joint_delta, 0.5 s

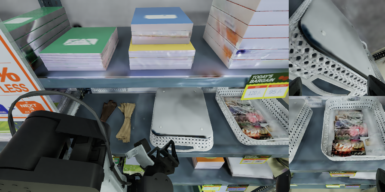R joints 53 7 53 -91 41 36, 105 -355 229, 84 3 -54, 1 -100 -4, 98. L joints -88 104 18 64 -65 -74, 161 17 84, 92 -37 -16, -10 -59 80, 74. Camera -87 74 557, 74 2 -67, 1 -100 -2

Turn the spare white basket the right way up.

L478685640662432349501
